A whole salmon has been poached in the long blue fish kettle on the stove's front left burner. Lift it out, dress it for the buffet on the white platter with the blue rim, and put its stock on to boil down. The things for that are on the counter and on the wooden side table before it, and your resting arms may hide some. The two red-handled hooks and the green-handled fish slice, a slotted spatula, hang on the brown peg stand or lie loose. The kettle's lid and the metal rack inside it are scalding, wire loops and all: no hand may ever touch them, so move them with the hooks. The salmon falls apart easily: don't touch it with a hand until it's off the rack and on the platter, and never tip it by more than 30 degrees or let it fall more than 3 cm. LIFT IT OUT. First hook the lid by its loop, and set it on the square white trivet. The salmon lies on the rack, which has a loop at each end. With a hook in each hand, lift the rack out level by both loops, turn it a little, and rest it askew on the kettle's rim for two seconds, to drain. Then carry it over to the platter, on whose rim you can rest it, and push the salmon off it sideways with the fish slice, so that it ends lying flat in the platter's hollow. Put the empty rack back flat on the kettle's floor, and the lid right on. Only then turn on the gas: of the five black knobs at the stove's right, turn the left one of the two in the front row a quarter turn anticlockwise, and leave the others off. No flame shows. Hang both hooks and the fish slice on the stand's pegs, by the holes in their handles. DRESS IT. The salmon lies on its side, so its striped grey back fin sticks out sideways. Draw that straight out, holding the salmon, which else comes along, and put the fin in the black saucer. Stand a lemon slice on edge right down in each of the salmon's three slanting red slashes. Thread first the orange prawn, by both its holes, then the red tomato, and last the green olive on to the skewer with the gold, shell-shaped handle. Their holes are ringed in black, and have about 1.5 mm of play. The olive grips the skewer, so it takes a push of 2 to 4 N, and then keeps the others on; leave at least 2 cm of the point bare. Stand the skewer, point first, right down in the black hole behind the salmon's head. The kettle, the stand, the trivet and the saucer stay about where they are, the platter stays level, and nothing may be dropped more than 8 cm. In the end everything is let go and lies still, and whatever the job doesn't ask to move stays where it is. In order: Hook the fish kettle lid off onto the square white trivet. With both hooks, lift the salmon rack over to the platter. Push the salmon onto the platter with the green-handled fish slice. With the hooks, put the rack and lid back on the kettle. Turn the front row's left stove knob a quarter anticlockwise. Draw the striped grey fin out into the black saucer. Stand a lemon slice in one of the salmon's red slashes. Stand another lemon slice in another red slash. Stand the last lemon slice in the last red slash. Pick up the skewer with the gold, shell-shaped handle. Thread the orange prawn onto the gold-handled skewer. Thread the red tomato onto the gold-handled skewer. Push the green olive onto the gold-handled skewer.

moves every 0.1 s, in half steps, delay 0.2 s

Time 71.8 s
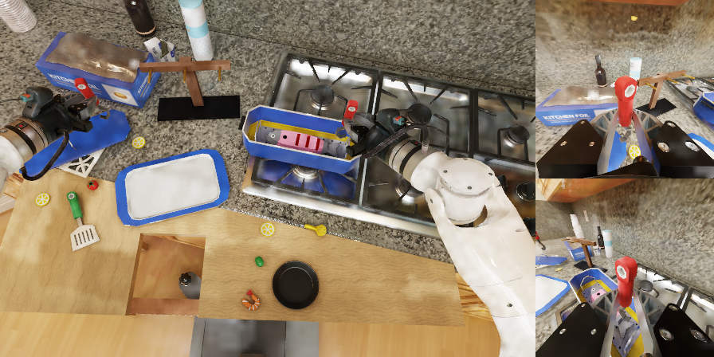C566 R542662358452539578585500552020e597639225 L395660372536541584592500461020e362638231

L544480500502506500490
L558482499500508500490
L580476498502512500490
L544482500502508500490
L544486498502508500490e507514516
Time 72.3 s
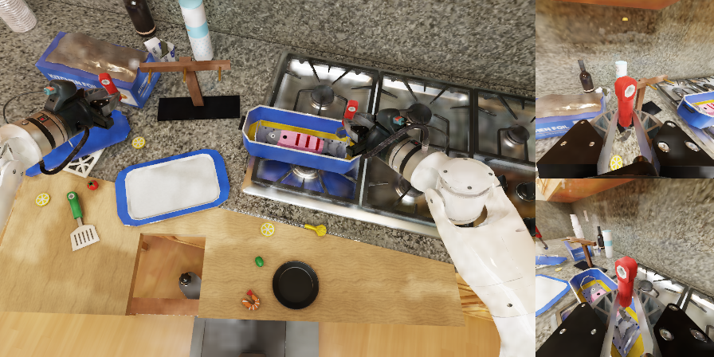C566 R542662358452539578585500552020e597639225 L410656371543541581589499454020e364639235

L556488499502508500490e509516522
L578490498500510498490
L546492498500506500490
L546490498502508500490
L558490499502508500490
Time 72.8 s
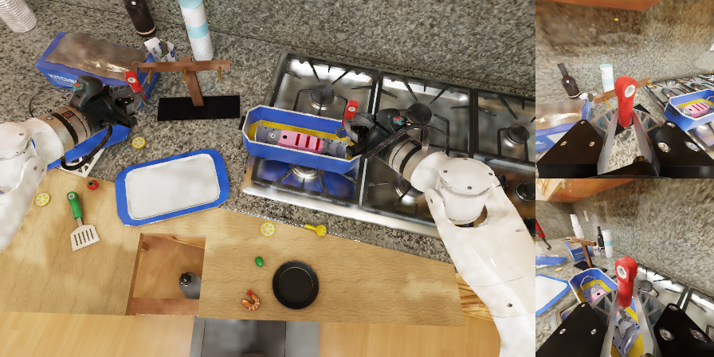C566 R542662358452539578585500552020e597639225 L425654371549541577585499447020e366641240

L576492498502512500490
L546492498502506500490
L542496500500506500490
L560498499500508498490
L576498498502512498490
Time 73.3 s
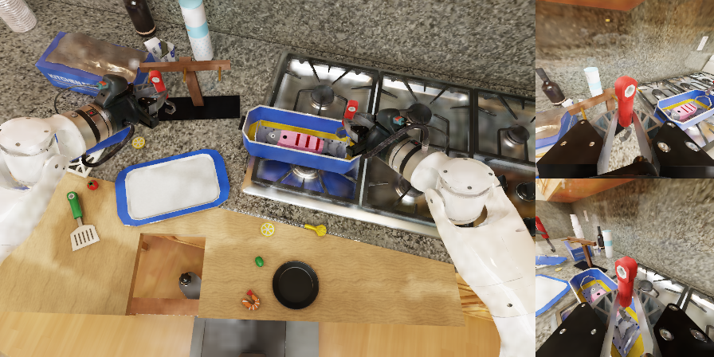C566 R542662358452539578585500552020e597639225 L438654371554540574581500442020e369642245

L542498498502506500490
L542498500500506500490
L558498501500508500490
L576500498502512500490
L538498500
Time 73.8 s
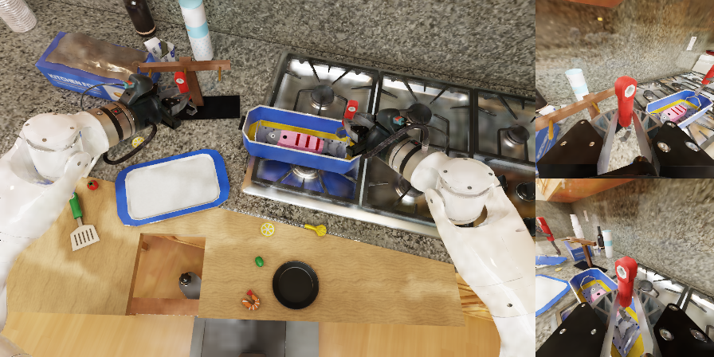C566 R542662358452539578585500552020e597639225 L452654370559540570576499436020e372643251

L540498502500506500490
L558498501500508500490
L576502498502510500490
L538500502
L540500502500506500490
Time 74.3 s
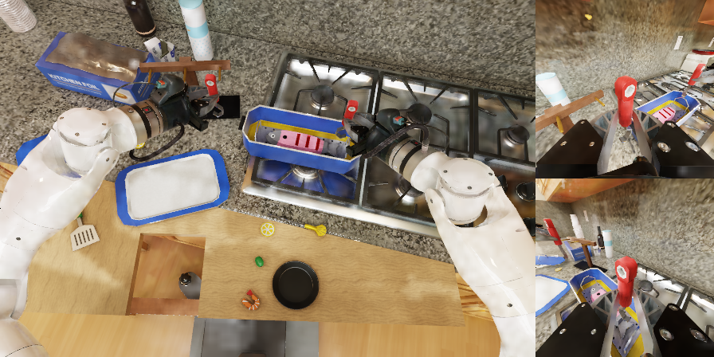C566 R542662358452539578585500552020e597639225 L468655369565540565571499429020e378645257

L556502501500508500490
L574506496500512500490e536514530
L538502502
L536502502500504498490
L542502504502504498490
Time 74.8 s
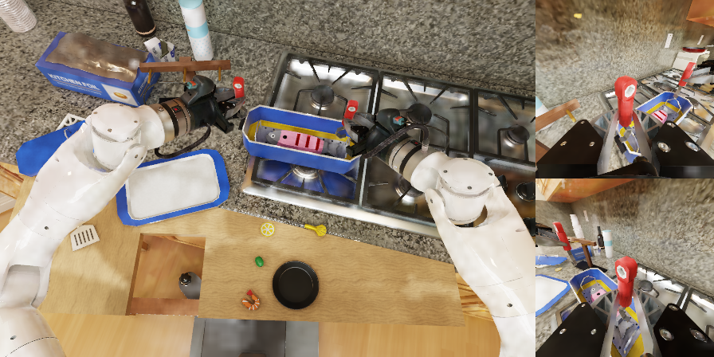C566 R542662358452539578585500552020e597639225 L482657369569541560565500424020e385646264

L552504497502508498490
L536504502
L528502503500504500490
L522504501
L512508503
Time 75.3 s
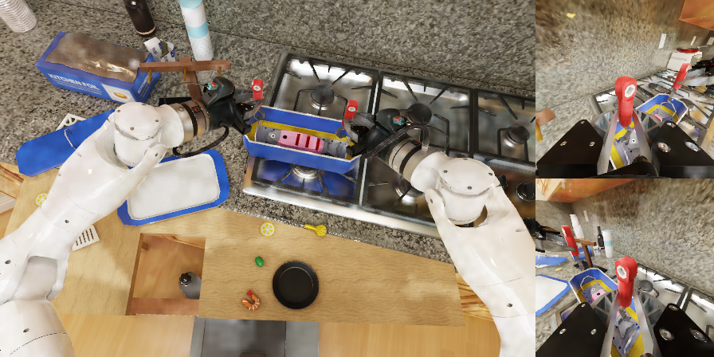C566 R542662358452539578585500552020e597639225 L492659369572540556562499421020e390648267

L510508501
L508510502500502500490
L510508501
L510510503
L508508502
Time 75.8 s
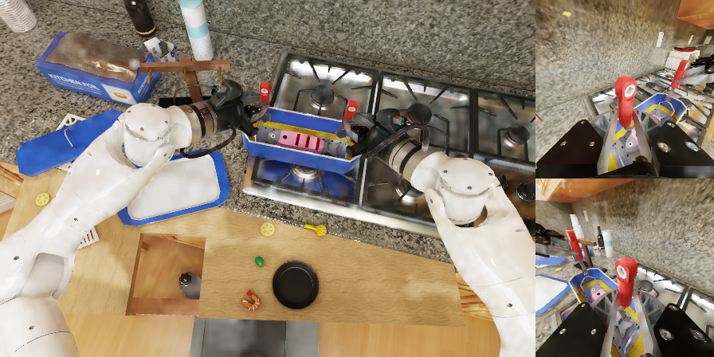C566 R542662358452539578585500552020e597639225 L496661368573540555560499420020e392648269

L502506502
hold
hold
hold
hold
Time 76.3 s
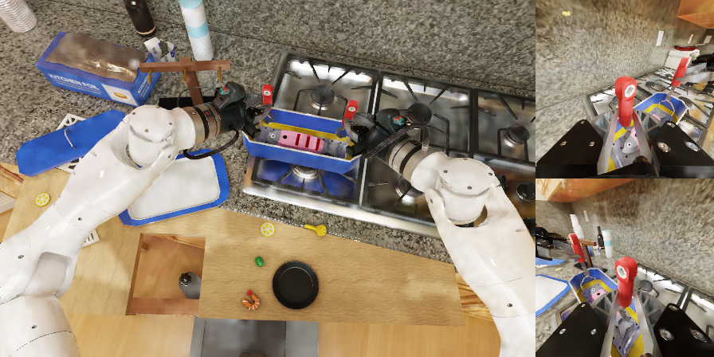C566 R542662358452539578585500552020e597639225 L497663369573540555560499420020e393649269

hold
R500516500 L500514500502502500490
R500534500 L500532498502504500490
R500552498 L498550498
R500552500 L496554500
R504546498 L494546500
R506536500 L490538501
R518520497 L480518505
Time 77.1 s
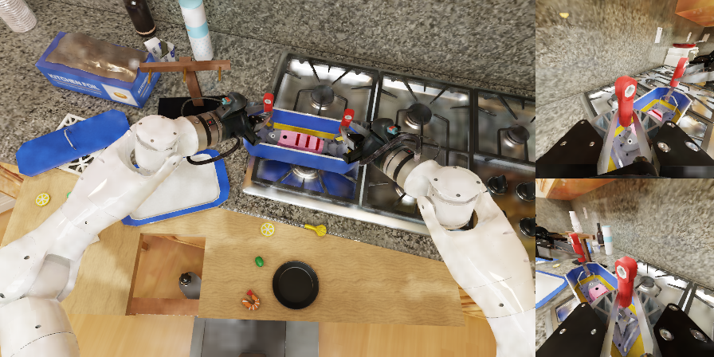C566 R542671358451539578585500553020e597641224 L498671369575539554559500419020e392652268

R526510495 L472508505
R532502494 L468500510
R530502492 L470498510
R518490497 L480484505
R508478500 L490472503
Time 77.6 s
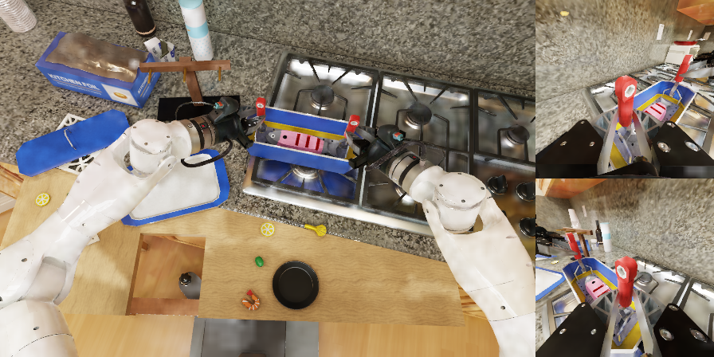C566 R546675357451539578585500553020e598641223 L492675370575540554559500419020e391653267

R500468502 L500466500
R500468502 L500468500
R498476500 L500472500
R498478500 L502476498
R498488498 L502484498
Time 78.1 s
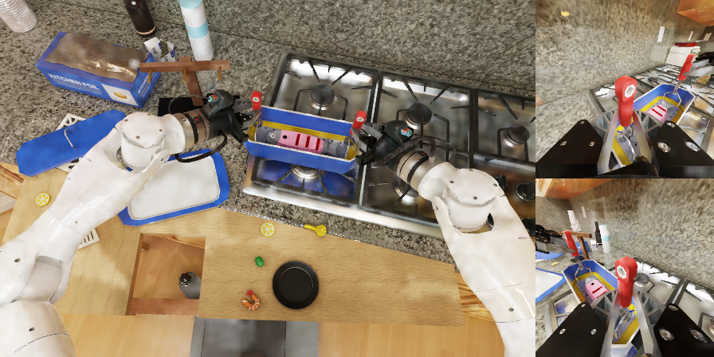C566 R548671356452540578585500552020e598640222 L490671370574540554559500419020e390651267

R500490500 L502488500
R500494502 L500490500e504508500
R500494502 L500492500
R500494502 L500494500
R500494502 L502496500
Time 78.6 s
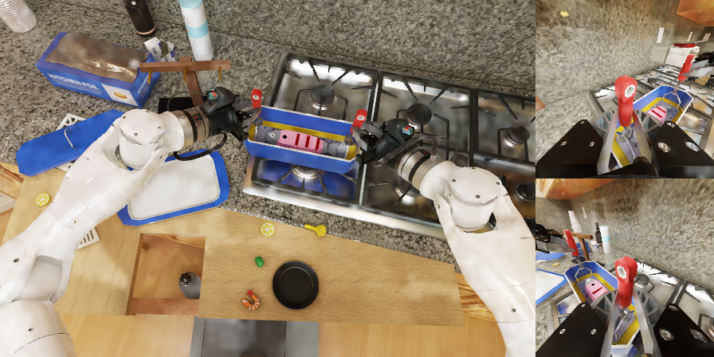C566 R548669356452540578585500552020e598639222 L491668370574540554559500419020e390651267

R498496500 L500494500
R498498500 L500496500
hold
hold
hold
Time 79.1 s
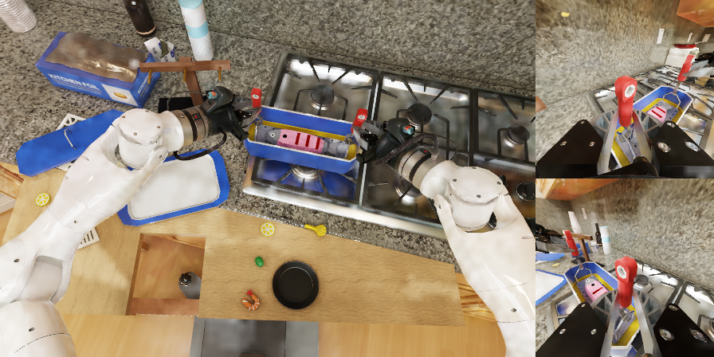C566 R548668356452540578585500552020e598639222 L491668370574540554559500419020e390651267

hold
R500488502 L502490500
R500476504 L502478504
R500460506 L502458506
R500452506 L502446506
R502442504 L502438504
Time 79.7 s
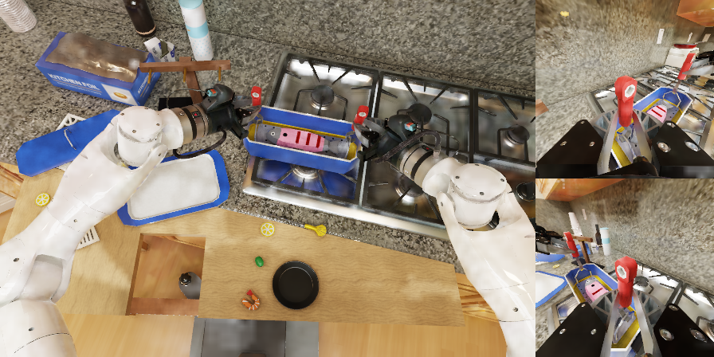C566 R548665357452540578585500552020e598639222 L491665370574540554559500419020e391650267

R502440502 L502434500
R500440502498498500490 L502434496500498498490
R500442502498496500490 L502434496500496498490
R505462516500484500490 L501456482500486500490
R507482526502474500490 L498476468502474500490
